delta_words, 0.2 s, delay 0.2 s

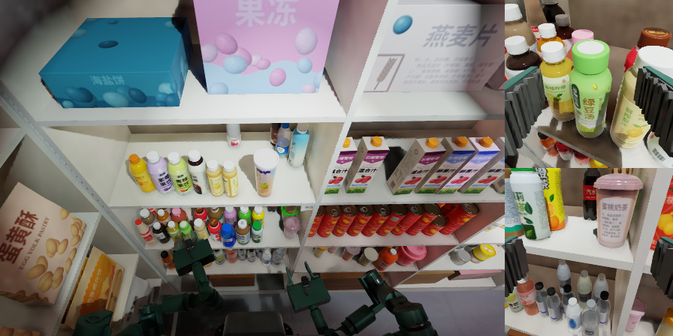R 193 1173 374, -27 14 95, 96 -1 27, 80. L -285 1079 476, -41 34 85, 90 0 43, 60. Camera 1257, 0 78 62, 100 0 0

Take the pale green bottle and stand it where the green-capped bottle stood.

R left 3 tipaway 0 close 1 L right 10 up 4 near 19 tipnear 1 close 2
